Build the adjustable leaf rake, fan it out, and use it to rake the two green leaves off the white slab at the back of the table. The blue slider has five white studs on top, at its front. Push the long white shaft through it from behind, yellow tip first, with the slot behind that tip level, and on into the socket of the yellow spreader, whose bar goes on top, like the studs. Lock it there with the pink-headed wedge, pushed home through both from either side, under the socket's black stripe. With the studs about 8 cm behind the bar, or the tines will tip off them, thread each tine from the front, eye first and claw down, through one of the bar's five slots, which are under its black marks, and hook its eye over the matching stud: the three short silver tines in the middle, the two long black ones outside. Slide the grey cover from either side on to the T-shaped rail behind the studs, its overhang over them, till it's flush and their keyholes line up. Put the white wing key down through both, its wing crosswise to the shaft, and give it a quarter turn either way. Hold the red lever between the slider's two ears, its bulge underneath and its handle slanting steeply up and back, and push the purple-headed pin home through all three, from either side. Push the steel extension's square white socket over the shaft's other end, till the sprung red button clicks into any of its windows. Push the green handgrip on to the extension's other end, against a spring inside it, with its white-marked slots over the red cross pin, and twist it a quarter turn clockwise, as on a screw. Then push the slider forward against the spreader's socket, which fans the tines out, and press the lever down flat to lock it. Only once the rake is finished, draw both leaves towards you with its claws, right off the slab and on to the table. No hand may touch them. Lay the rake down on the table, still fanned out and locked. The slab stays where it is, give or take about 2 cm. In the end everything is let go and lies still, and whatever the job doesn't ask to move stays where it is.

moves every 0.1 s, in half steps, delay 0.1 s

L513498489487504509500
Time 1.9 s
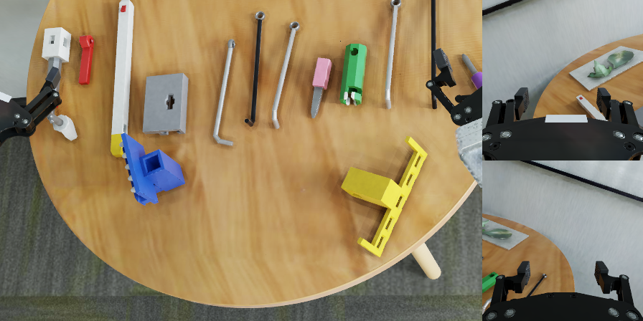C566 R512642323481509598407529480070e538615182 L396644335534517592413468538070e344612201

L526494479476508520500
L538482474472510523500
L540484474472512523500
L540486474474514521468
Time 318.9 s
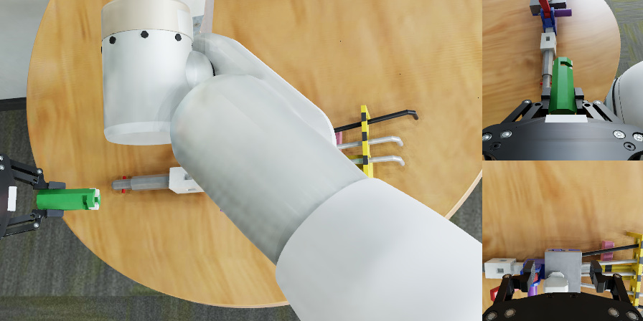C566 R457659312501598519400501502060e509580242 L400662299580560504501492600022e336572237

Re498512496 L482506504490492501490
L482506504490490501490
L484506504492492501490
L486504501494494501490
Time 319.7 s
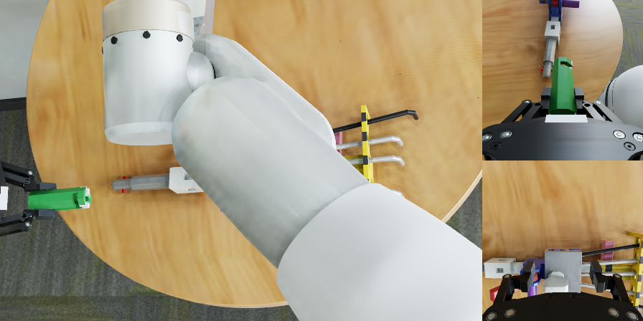C566 R457659312501598519400500502060e509581241 L396663300579561504495501600022e336573237

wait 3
R500512502
R502524504500502500500
R500528502
R500520500
R498514500
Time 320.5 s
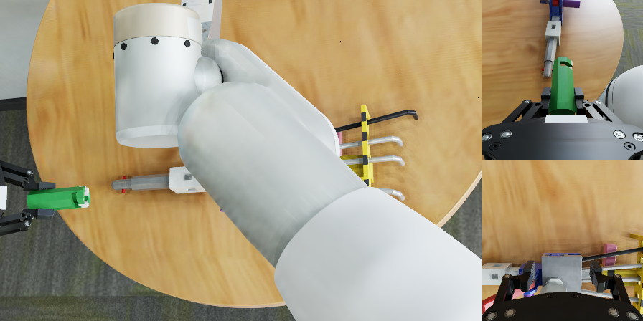C566 R457663313501598519400501502060e508582241 L396663300579561504494501600022e336573237

R500514502
R500516502
R500514502
R498512500
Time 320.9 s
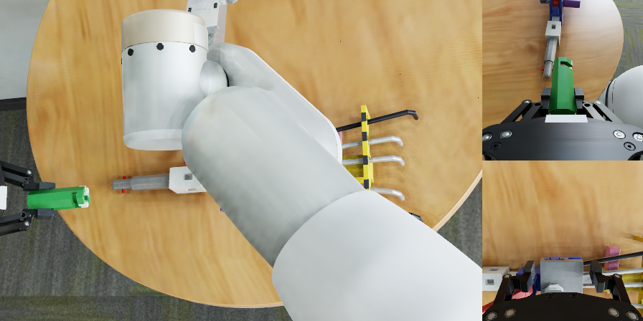C566 R457666314501598519400501503060e506583241 L396663300579561504494501600022e336573237

R498510500
R500508500500500500460
R500504500500500500460
R498502500500500500460
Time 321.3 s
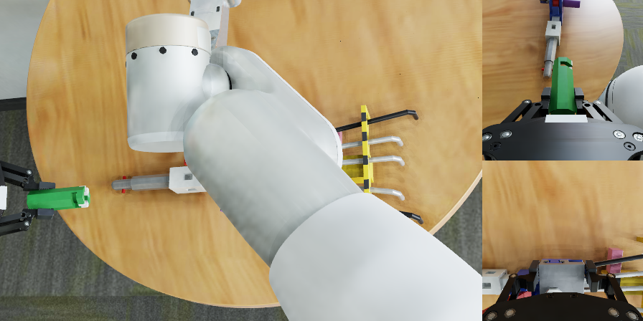C566 R457667314501598519400501503047e506583241 L396663300579561504494501600022e336573237

R500500500500500500460
R500500500500500500460
R500500500500500500460
hold
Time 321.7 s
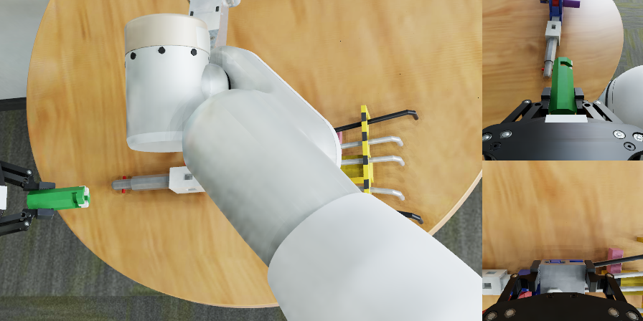C566 R457667314501598519400501503047e505583241 L396663300579561504494501600022e336573237

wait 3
R490500499
R480500500
R476498498
R480496498500500504490
R492492499501498506490
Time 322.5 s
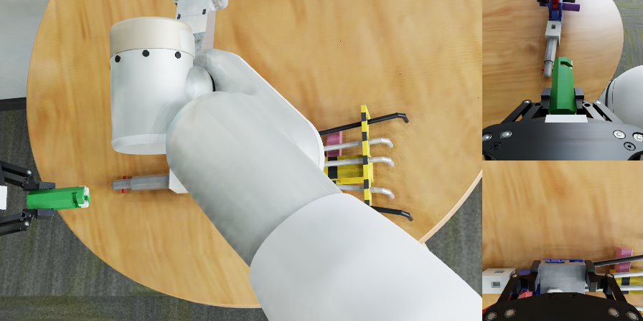C566 R453667313501598519400501502047e504583241 L396663300579561504494501600022e336573237

R498488498501496510490
R502484498501496512490
R504484498501496512490
R504484496499496512490
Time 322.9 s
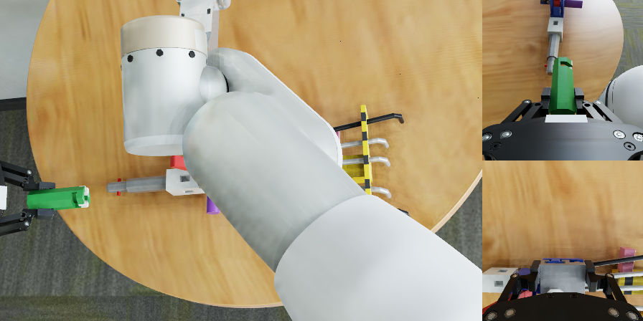C566 R453665312494598519400494499047e508583240 L396663300579561504494501600022e336573237

R504486496499494510490
R502486498501494510490e525510489
R502484498501494512490e525510489
R500488498499498510490
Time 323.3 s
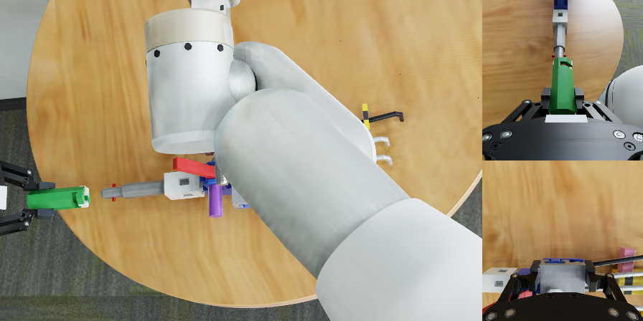C566 R454663311486597518401487495047e513584239 L396663300579561504494501600022e336573237

R500494502
R498496502
R498496502
R496494502
R496494502
R496494502
R496494502
R496494502
R498496502
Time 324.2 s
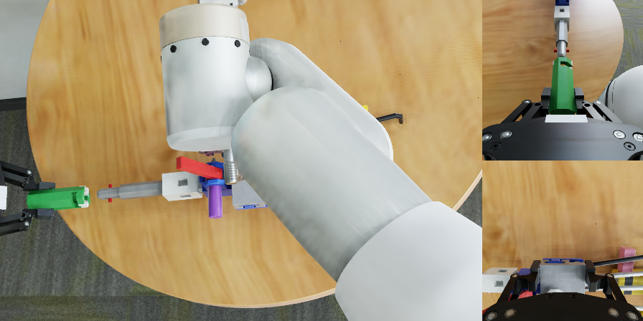C566 R454662311485597518401485495047e515584239 L396663300579561504494501600022e336573237

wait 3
L504502502
L506504501500500496490
L512504503
L514504503500500496490
L518502502
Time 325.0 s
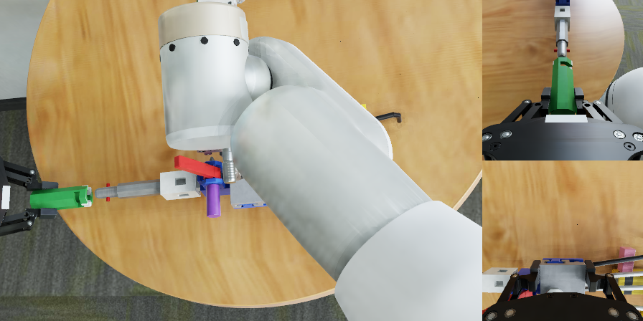C566 R454662311484597518401485495047e515584239 L397664301581559504494501600022e337574237

L518502500
L516502500
L516502500
L518502500
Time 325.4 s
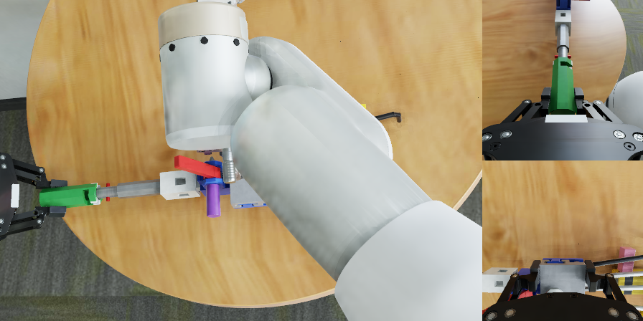C566 R454662311485597518401485495047e515584239 L400664301581559504494501600022e338575238

L518502500
L518500500
L516500500
L516500500
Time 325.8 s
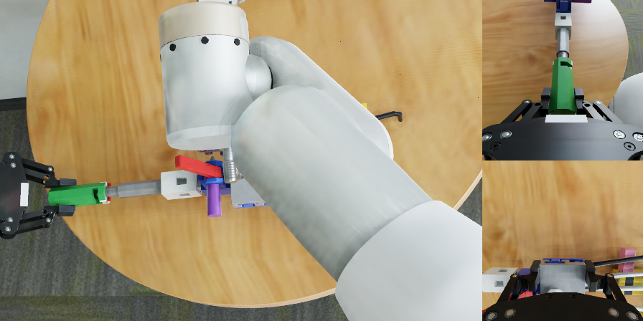C566 R454662311485597518401485495047e515584239 L403664301581559504494501600022e338575238

L516502500
L518502500
L516502498
L516502498
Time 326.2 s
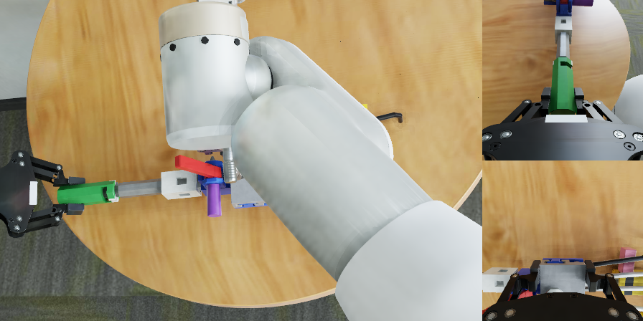C566 R454662311485597518401485495047e515584239 L405665301581559504494501600022e339575239

L518502500
L518502500
L512500499
L508500499
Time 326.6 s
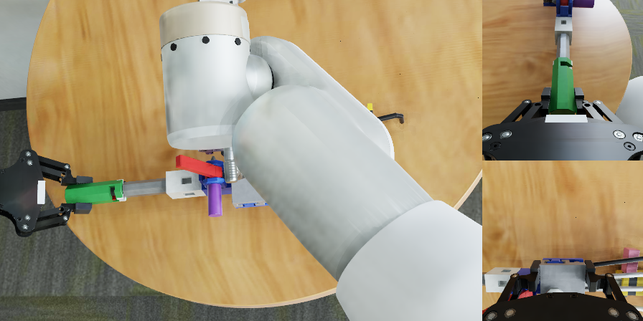C566 R455662312485597518401485495047e515584239 L407665301581559505493501600022e339575239

L506500497
L506500497
L506500497
L506500497
L506500497
L506500499
L506498499
L506498499
L504498500
L504498500
L504498500
L504498500514504501490
L502498500530506501490
R496498498 L502496498536506500490
R496498498 L502496498536504500490
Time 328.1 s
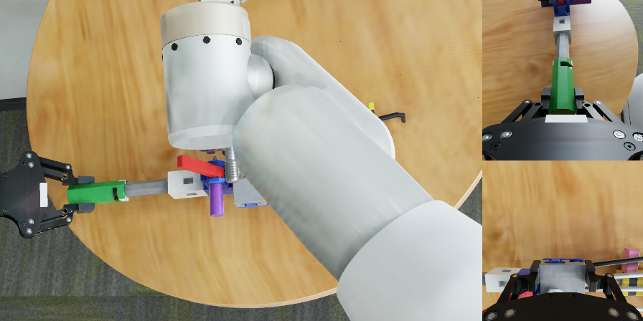C566 R455662312485597518401486495047e515584239 L407665302580559512497483599022e337574237

L502498498536504500490
L504498498534504501490
L502498498534504501490
L502498496536506500490
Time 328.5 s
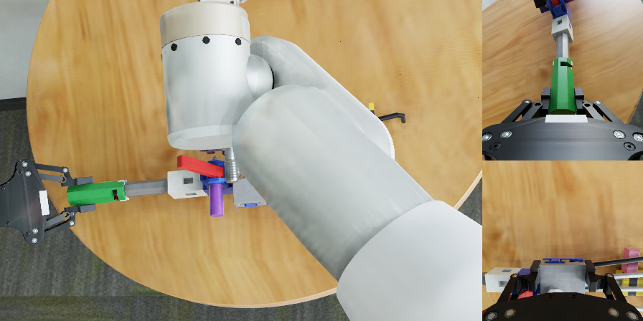C566 R455662312485597518401486495047e515584239 L407665302580555525501457590022e333573234

L502498496536506500490
L502500496534504501490
L504500496534504501490
L504500496534504503490
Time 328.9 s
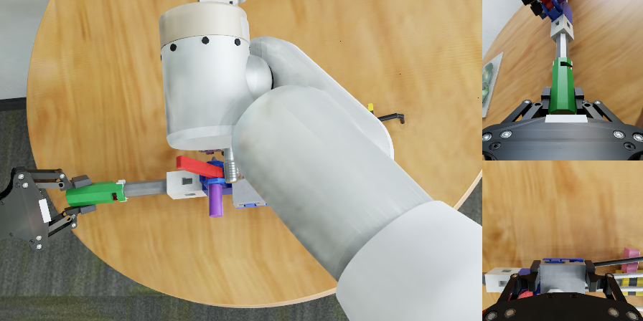C566 R455662311485597518401486495047e515584239 L407665302580547536504435576022e331574231

L504500498534504503490
L504500498536506500490e496522484
L502502498536506500490e498526484
L502502498534504501490
